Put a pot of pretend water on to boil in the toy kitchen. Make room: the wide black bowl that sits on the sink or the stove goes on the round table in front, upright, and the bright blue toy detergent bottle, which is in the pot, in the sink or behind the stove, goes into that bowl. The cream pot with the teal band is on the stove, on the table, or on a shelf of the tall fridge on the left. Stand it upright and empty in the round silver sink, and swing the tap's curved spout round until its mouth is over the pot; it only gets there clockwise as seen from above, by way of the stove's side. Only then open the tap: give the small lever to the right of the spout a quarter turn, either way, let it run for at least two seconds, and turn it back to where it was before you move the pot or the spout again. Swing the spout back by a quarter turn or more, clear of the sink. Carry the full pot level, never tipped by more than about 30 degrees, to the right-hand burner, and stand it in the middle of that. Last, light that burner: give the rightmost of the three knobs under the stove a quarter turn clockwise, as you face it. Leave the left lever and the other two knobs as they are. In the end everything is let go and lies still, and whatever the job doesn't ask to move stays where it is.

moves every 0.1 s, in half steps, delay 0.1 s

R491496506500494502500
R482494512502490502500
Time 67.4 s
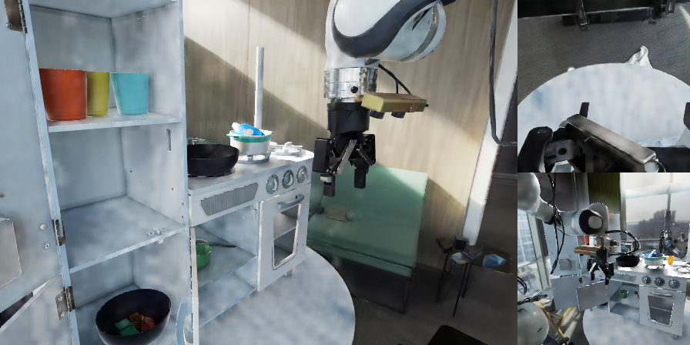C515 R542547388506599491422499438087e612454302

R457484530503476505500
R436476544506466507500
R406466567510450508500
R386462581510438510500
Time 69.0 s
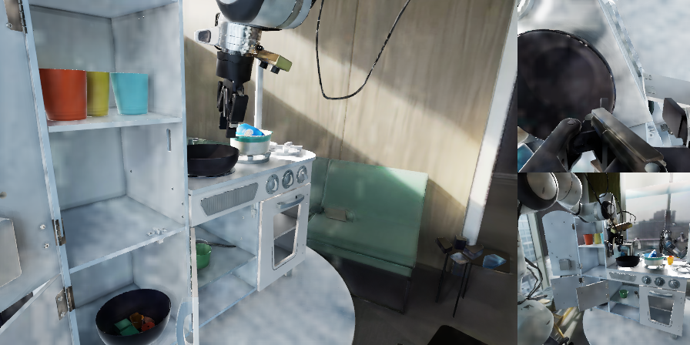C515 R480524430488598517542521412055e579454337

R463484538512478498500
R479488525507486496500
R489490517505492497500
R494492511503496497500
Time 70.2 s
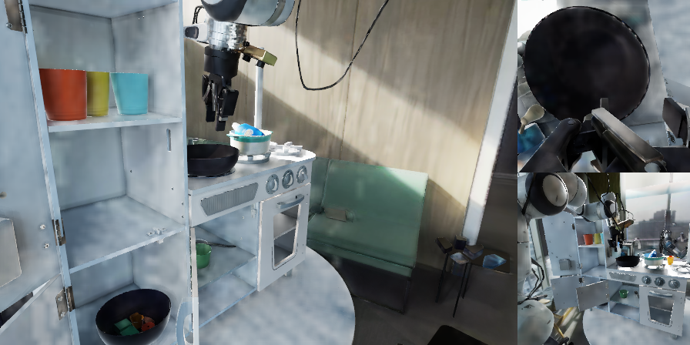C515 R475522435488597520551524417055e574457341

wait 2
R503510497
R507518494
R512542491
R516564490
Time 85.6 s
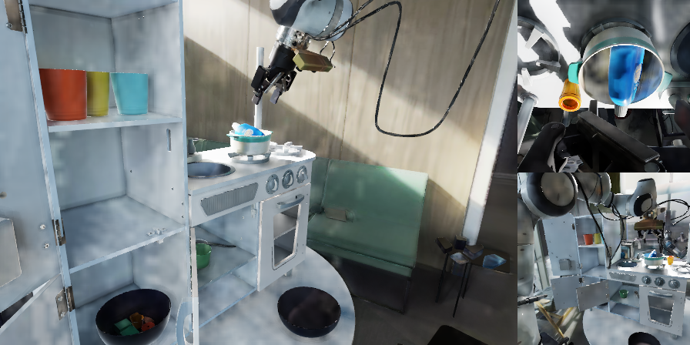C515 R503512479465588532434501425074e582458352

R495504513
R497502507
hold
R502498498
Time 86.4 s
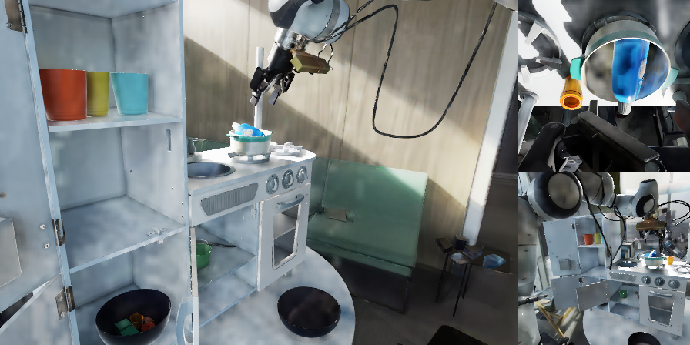C515 R502512481465588532434500425074e581459354

R501500496
R501500496
R501500496
R501500496
R501500496
R501500496
R501500496
R501500496
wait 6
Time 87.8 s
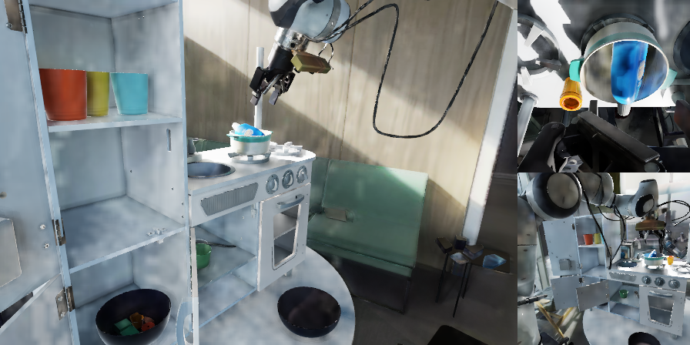C515 R502512480465588531433500425074e581459353

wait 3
R498508511497498503500
R497516517491496508500
R490536529483494516506
R484552542476490521506
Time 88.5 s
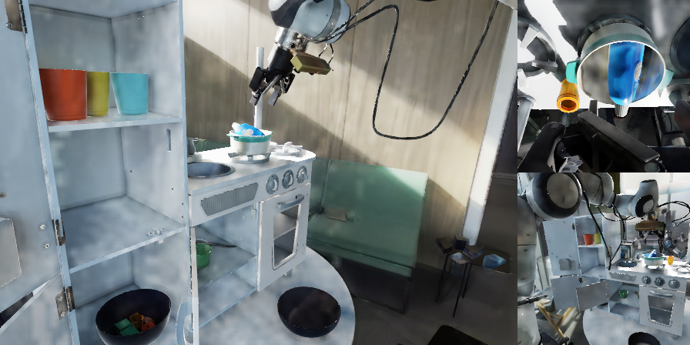C515 R501513480463588529433497426074e581460354

R473566557472486524505
R463572567473486526500
R452572563476486523500
R446568554480488523500
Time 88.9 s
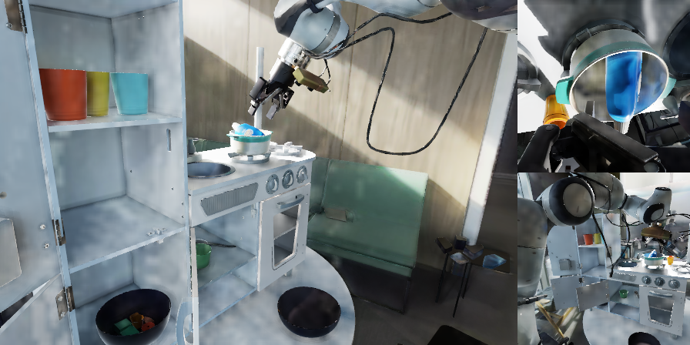C515 R499525484452587514438477425080e579465364

R448554544489490517500
R454542534494492511500
R463530528499494506500
R470522525501494506500
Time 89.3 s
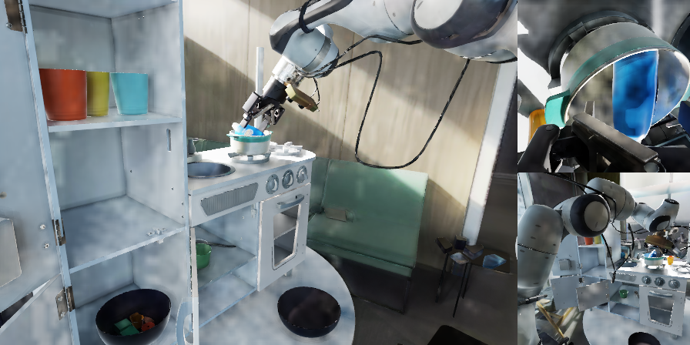C515 R493533487448585508441470425080e577471372

R478516523503496505500
R483512524503496503500
R485508524503498503500
R487504525505498503500
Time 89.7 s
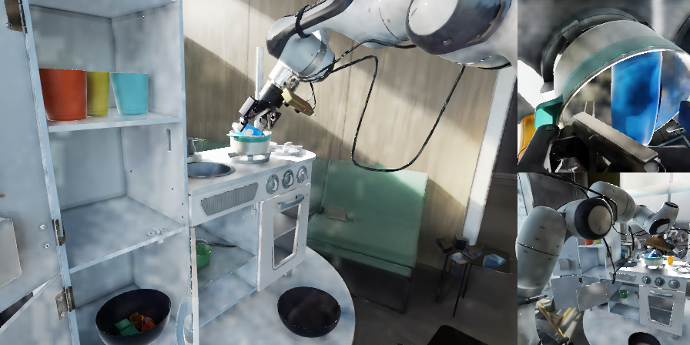C515 R491535487447585506441469425080e577473373

R489504525505498503500
R491502524505498503500
R493502524505498503500
R493504524
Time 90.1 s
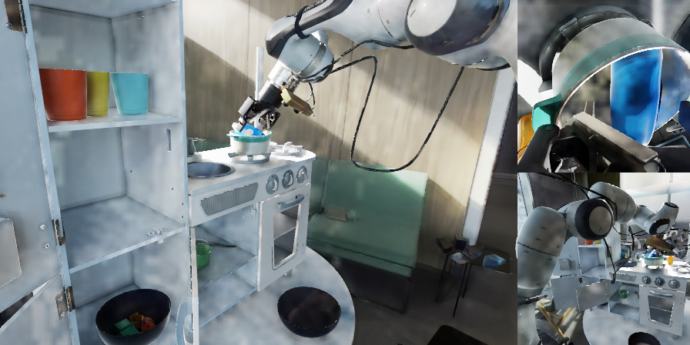C515 R490535487447584506442469425080e576474374

R492504522503498503460
R493504516503498503460
R496502511502500502460
R497498505500500502460
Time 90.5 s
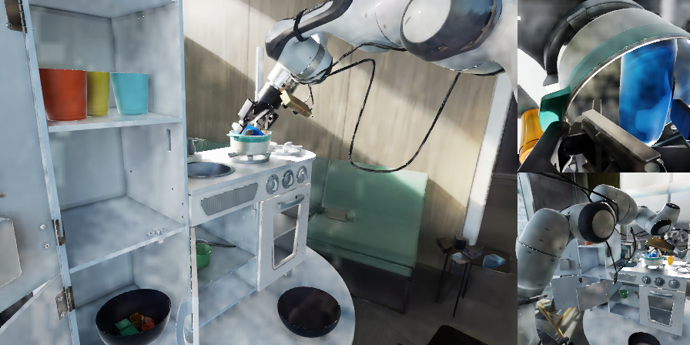C515 R489536489446584507443469424063e576476376

R500496498500500502460
R499498496500500500460
R501500496500500500460
R503500495500500500460
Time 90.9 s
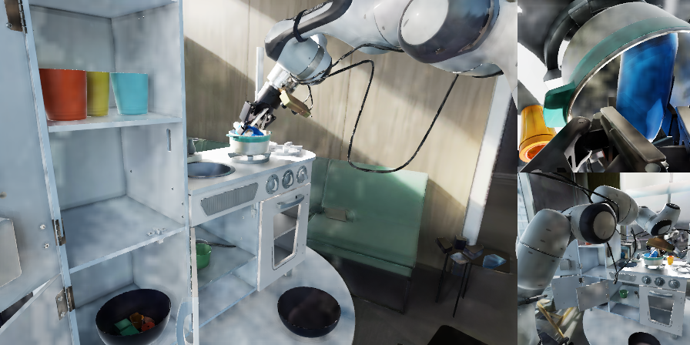C515 R489536490445583507443469424042e576476376

R503500495500500500460
R503500495
R503500495
R503500495
R503500495
R503492497
R503484495
R503464495
R503444495
R503426495
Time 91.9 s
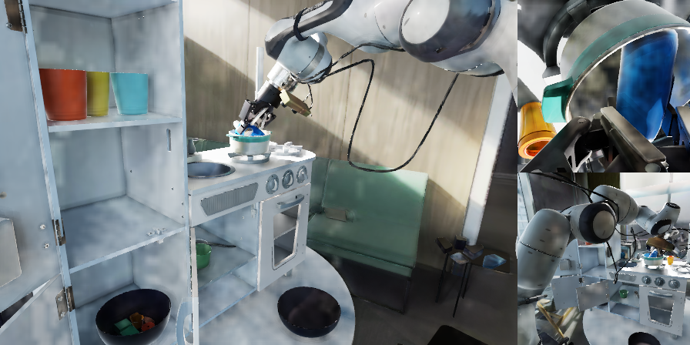C515 R489534490445583508443470424042e576476376

R505418495
R505432495495500497490
R507448496493502495490
R510472498493502495490
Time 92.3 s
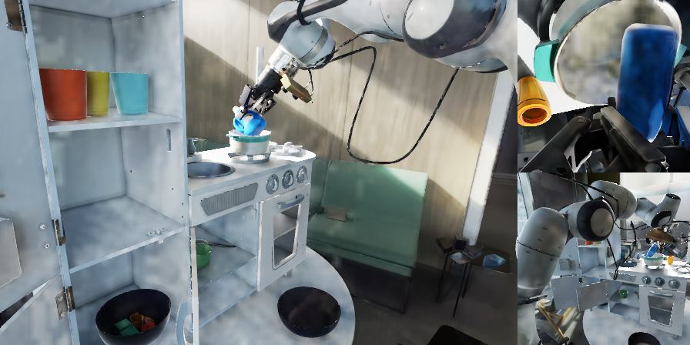C515 R488522490443582509444470423042e576474374

R510488500494502493490
R511498502494502493490
R511502502494502493490
R511502502494502493490
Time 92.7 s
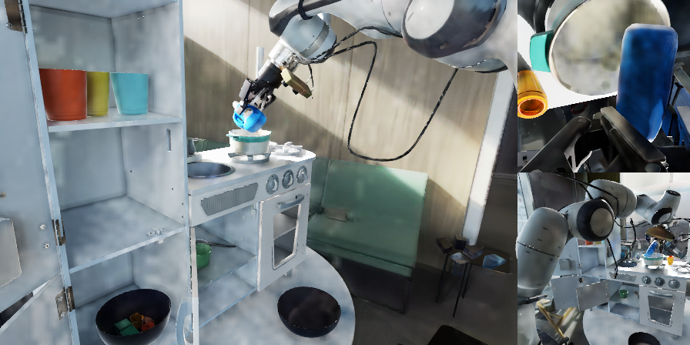C515 R488520489443582508444469423042e576475375

R511502502494502493490
R511502506497502495490
R508504507
R503504505
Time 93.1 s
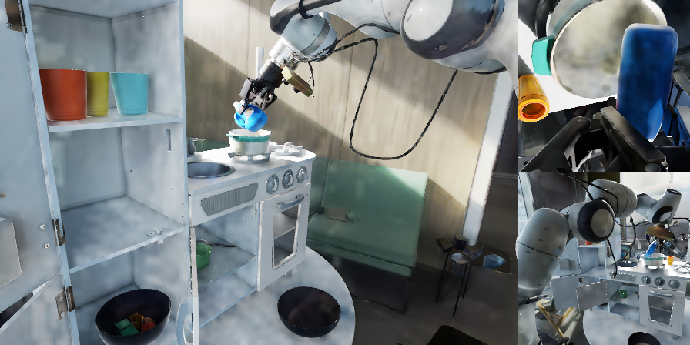C515 R489520489445583507443469424042e576475375

R500504502
hold
hold
hold
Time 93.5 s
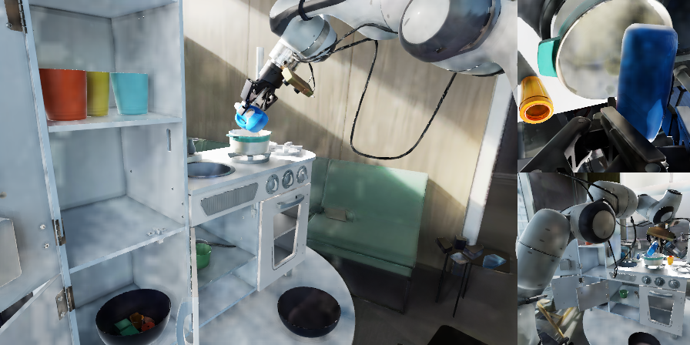C515 R489521490445583507443469424042e576476376

hold
R506492491500500498490
R515488483498502498490
R535480464495504495490
R556474445492506493490
R585482417488508490490
R606490394483510489490
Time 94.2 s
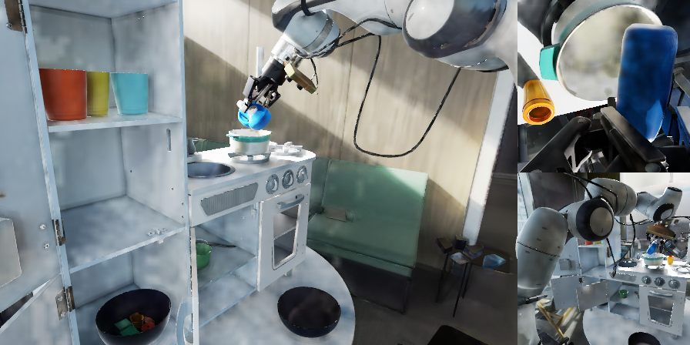C515 R494518487447585506441468426042e578472372

R623520378481514488490
R629546368479514488490
R625582365479516488490
R617608367479516490490
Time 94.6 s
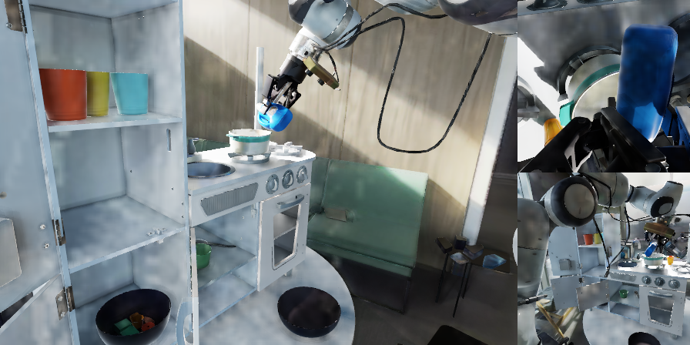C515 R508520476454589501435467432042e583463362

R603630378482516492490
R592642393486516493490
R580652407491516494490
R573656419493514495490
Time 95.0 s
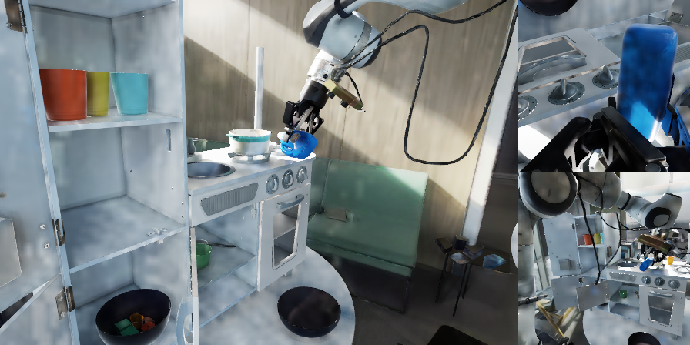C515 R525542460462592493426465442042e587458352

R565660429493514495490
R560662438493512495490
R550664448495512495490
R543668460495512495490
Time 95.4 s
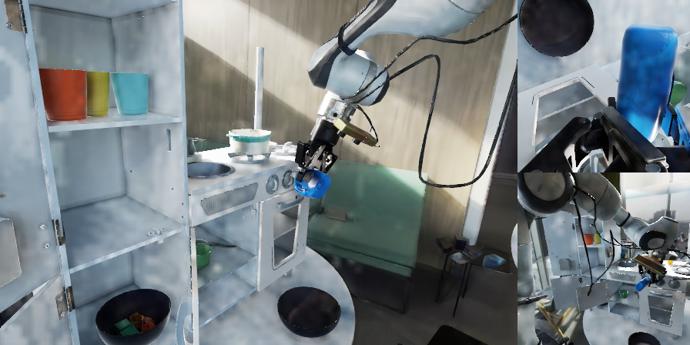C515 R535566451467594489421466449042e587458353

R535674470495512495490
R530678477495512495490
R523680485494512493490
R518682490494512493490
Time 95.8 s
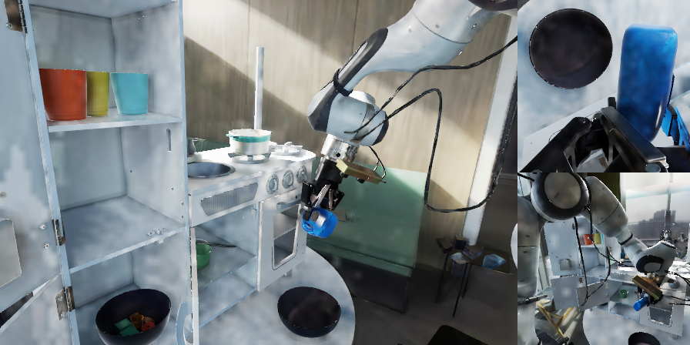C515 R540592447472595486416468455042e585463361

R512682498494512493490
R507684503494514493490
R499680513494514491490
R494680520494514491490
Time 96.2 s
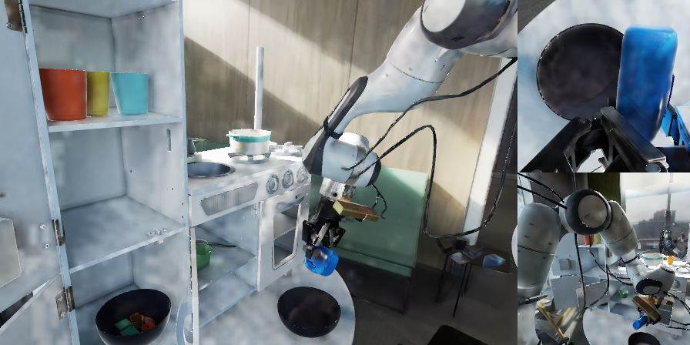C515 R543616445476595482413470460042e582472373

R490668522496514493490
R491660524498512492490
R494638522499512494490
R494620522501510496490
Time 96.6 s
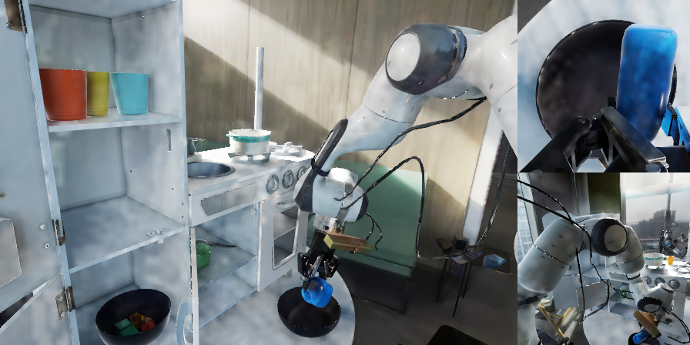C515 R543643446480596479410473466042e577489387

R496590519502508498490
R495568515504506499490
R497544513504504499490
R496528511504504499490
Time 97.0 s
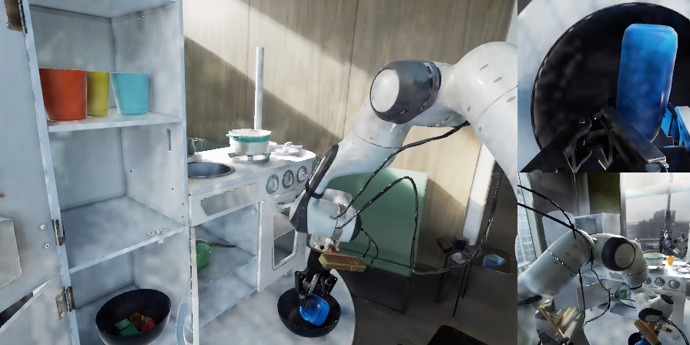C515 R542655447480596478409474467042e575499392

R498514509504504501490
R497508505504504501490
R498504502504504499490
R500504500504504499490
